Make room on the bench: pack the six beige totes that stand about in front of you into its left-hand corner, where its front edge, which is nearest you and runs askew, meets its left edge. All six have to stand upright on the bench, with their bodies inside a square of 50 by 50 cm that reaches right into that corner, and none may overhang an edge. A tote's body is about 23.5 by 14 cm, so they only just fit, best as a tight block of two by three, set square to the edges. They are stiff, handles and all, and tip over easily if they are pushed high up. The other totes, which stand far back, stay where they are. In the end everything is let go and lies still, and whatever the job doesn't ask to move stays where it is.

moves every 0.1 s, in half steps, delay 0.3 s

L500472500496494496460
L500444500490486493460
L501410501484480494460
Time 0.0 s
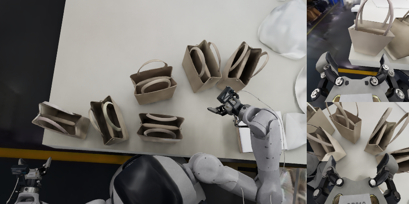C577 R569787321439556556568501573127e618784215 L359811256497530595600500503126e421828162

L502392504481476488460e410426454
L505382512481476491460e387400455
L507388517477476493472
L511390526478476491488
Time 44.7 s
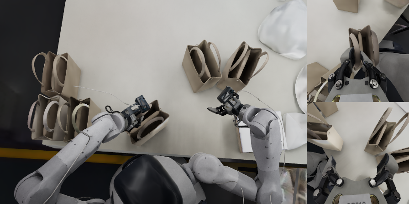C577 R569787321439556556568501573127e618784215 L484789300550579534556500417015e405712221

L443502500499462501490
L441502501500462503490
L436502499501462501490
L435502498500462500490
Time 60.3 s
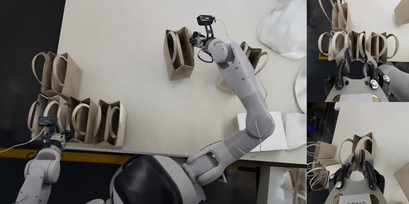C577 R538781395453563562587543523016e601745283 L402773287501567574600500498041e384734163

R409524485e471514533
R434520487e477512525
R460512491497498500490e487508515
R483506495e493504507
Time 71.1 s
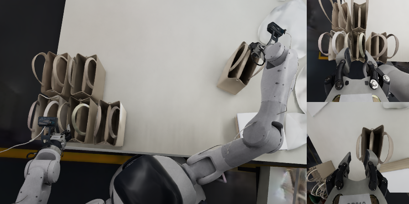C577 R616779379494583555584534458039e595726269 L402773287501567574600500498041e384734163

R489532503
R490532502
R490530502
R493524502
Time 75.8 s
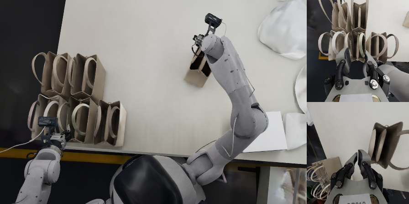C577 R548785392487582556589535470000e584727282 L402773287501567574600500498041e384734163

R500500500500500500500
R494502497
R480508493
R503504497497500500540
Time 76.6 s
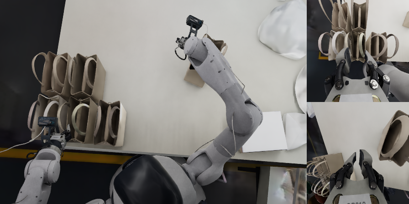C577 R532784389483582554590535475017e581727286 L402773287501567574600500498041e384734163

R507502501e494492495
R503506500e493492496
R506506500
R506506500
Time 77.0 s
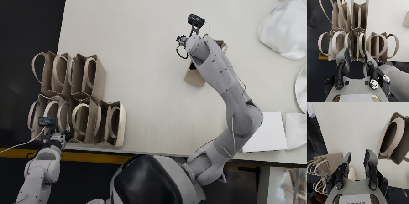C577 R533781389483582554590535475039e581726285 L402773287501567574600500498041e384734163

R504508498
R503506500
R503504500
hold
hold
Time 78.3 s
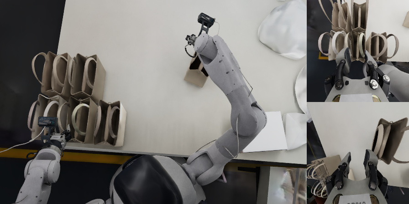C577 R550780390490583555589532467039e586729283 L402773287501567574600500498041e384734163

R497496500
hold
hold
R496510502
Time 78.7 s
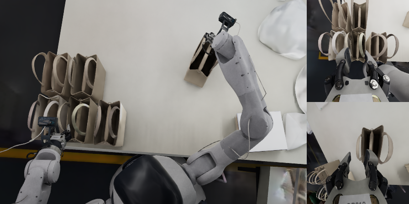C577 R565779391494583555584534458039e594734281 L402773287501567574600500498041e384734163

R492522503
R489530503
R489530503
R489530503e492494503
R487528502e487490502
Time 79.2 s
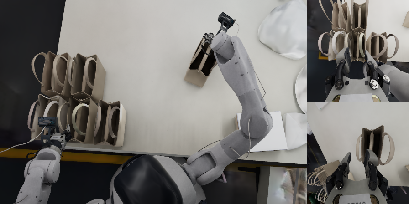C577 R565782391495583556584534458039e594734282 L402773287501567574600500498041e384734163

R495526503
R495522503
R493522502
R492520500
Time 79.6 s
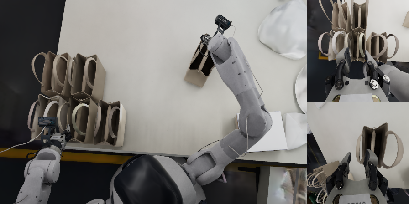C577 R563787392494583556584534458039e593734283 L402773287501567574600500498041e384734163

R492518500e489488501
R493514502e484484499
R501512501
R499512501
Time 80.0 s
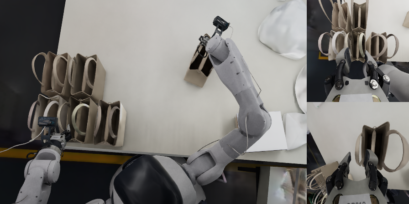C577 R561791393494583556584534458039e593735284 L402773287501567574600500498041e384734163

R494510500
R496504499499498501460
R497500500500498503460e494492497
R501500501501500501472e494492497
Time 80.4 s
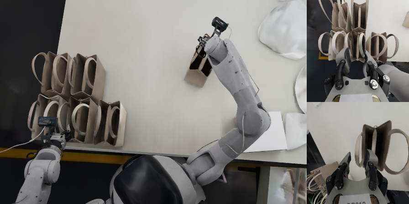C577 R561793393495583556584533458039e591734284 L402773287501567574600500498041e384734163

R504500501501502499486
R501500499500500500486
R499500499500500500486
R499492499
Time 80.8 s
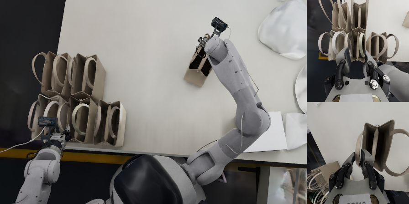C577 R561793393493583556584534459014e591733284 L402773287501567574600500498041e384734163

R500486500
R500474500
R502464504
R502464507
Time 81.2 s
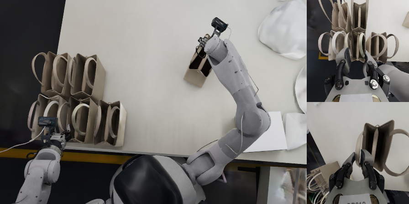C577 R561793393494583555584534458014e591733284 L402773287501567574600500498041e384734163

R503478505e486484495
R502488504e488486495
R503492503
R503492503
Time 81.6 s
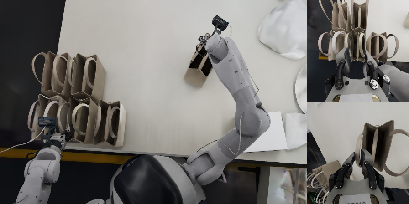C577 R560789393493584554584534458014e589731283 L402773287501567574600500498041e384734163

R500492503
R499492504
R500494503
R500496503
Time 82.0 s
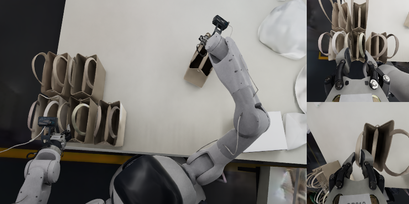C577 R561789393494583555584534458014e588730283 L402773287501567574600500498041e384734163

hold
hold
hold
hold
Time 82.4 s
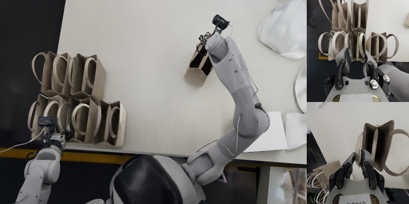C577 R561788393494583555584534458014e587729283 L402773287501567574600500498041e384734163

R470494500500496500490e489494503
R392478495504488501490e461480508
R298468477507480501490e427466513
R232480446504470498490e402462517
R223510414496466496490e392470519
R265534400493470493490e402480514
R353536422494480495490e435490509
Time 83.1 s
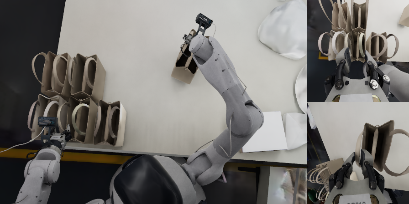C577 R534783391488581558587536467014e578725284 L402773287501567574600500498041e384734163

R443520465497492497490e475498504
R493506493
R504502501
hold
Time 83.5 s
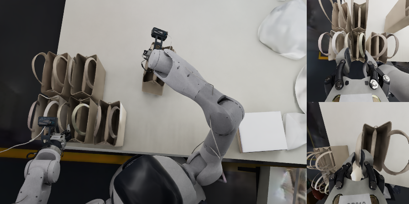C577 R494787375480583552592533481014e562721287 L402773287501567574600500498041e384734163

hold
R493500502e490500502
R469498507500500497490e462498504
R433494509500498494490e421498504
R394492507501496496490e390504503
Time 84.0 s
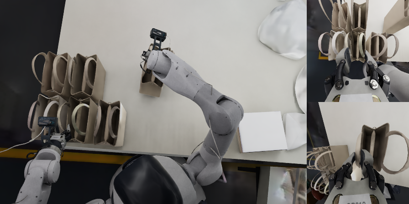C577 R494787375481583552592533481014e560721287 L402773287501567574600500498041e384734163

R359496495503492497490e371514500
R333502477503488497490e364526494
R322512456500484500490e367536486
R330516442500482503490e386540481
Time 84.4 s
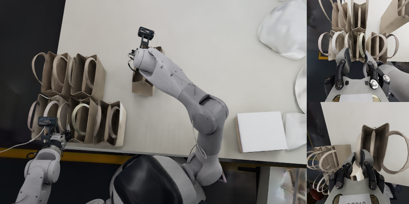C577 R477786375482584552593531483014e544721287 L402773287501567574600500498041e384734163

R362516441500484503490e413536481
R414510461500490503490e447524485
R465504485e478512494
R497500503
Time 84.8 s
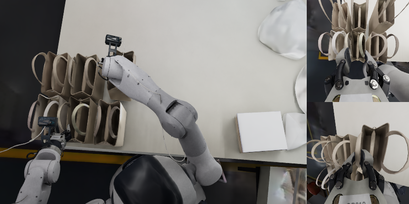C577 R443788365475584549595532493014e521727285 L402773287501567574600500498041e384734163

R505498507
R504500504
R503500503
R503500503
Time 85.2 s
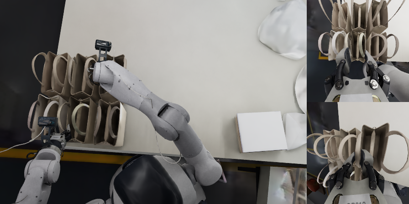C577 R435789362473583548594533496014e515730283 L402773287501567574600500498041e384734163

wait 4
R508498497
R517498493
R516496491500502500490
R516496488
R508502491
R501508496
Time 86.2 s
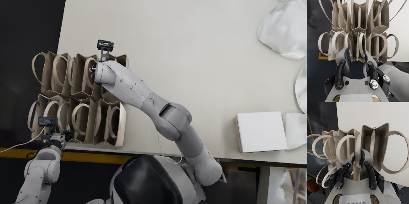C577 R438789362474583549595532495014e517728283 L402773287501567574600500498041e384734163

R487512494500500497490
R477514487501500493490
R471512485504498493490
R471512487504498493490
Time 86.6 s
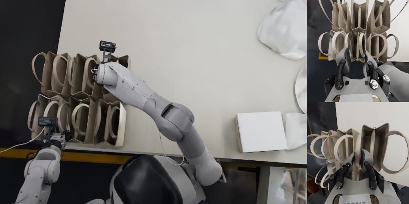C577 R440790361475583549595532495014e518727282 L402773287501567574600500498041e384734163

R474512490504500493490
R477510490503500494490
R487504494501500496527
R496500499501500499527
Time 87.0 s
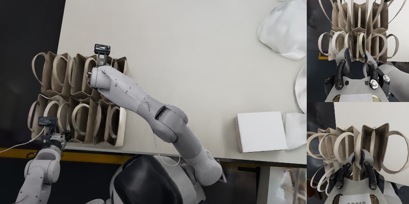C577 R435793358479584551596527495014e513730281 L402773287501567574600500498041e384734163

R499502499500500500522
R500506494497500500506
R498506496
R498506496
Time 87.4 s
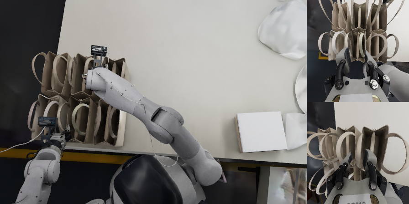C577 R433793358481583552597525495036e510732280 L402773287501567574600500498041e384734163

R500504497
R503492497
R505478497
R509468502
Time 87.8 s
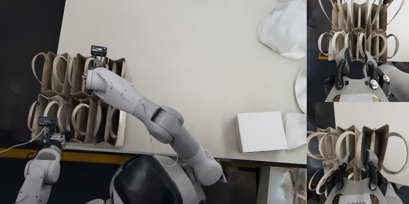C577 R433793358481583552597525495039e510732280 L402773287501567574600500498041e384734163

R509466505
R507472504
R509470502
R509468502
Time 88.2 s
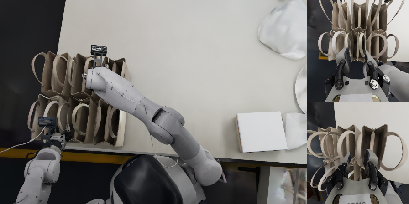C577 R434790357481584551597525496039e510731279 L402773287501567574600500498041e384734163

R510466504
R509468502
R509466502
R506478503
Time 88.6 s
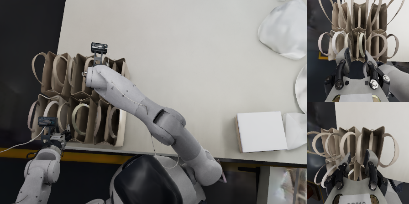C577 R435784357481584551597525496039e511729278 L402773287501567574600500498041e384734163

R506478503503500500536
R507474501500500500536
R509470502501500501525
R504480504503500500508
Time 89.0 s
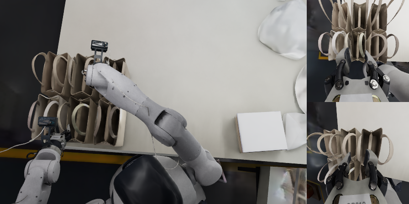C577 R436779357481584551597525496044e512728277 L402773287501567574600500498041e384734163

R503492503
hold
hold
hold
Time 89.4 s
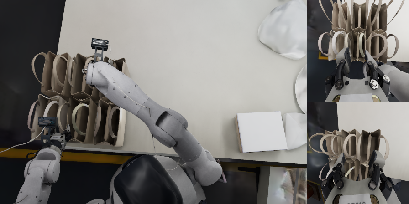C577 R438775357481583552597525496074e513727277 L402773287501567574600500498041e384734163

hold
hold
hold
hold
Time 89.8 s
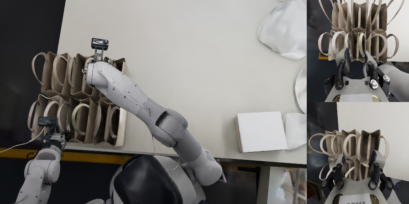C577 R438775357481583552597525496075e512727277 L402773287501567574600500498041e384734163

hold
hold
hold
hold
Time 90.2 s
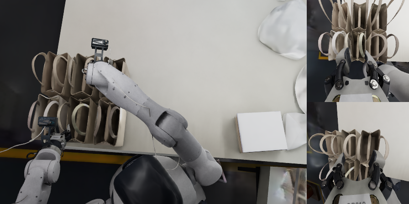C577 R438775357481583552597525496075e512727277 L402773287501567574600500498041e384734163

hold
hold
hold
hold
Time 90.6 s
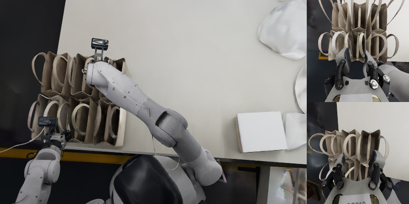C577 R438775357481583552597525496075e512727277 L402773287501567574600500498041e384734163

done
